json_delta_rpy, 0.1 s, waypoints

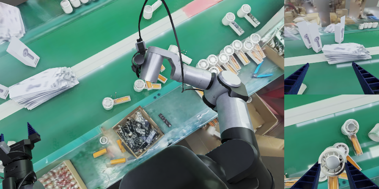R 504 -234 142, 44 -11 -89, -25 -97 0, 52. L 495 379 240, 96 -6 -28, -8 -99 -6, 103. Camera 173 -26 1023, 23 -14 -96, -52 -86 0

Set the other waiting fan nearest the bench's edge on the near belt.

{"right": {"position": {"x": 40.3, "y": 47.1, "z": 0.3}, "rotation": {"roll": 0.0, "pitch": -0.1, "yaw": 0.1}, "grip": 0.11}, "left": {"position": {"x": 0.4, "y": -0.1, "z": 0.4}, "rotation": {"roll": 0.1, "pitch": 0.0, "yaw": 0.1}}}
